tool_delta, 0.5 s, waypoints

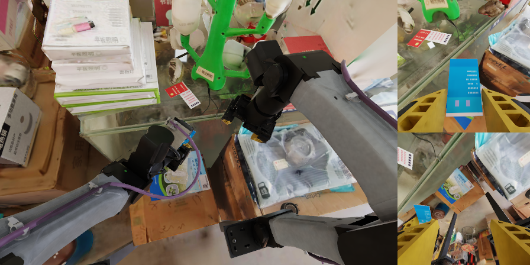R 170 456 224, -7 100 6, 88 9 -48, 69. L 4 549 214, 44 63 65, 82 2 -57, 45. Camera 615, 11 91 41, 99 -12 0

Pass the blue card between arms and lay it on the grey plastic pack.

R471478575495475545499 L479536480472502519497
